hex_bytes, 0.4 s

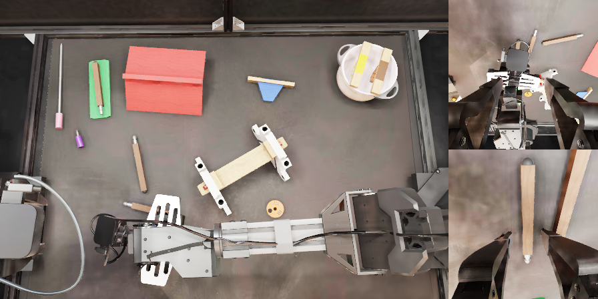R -112 688 -35, 0 100 0, 14 0 99, 33. L -252 444 -8, 30 95 0, -1 0 100, 49. Camera 705, -1 98 20, 100 1 0

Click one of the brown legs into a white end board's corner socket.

7FD7F6809800800800FFF80080080080080080025E
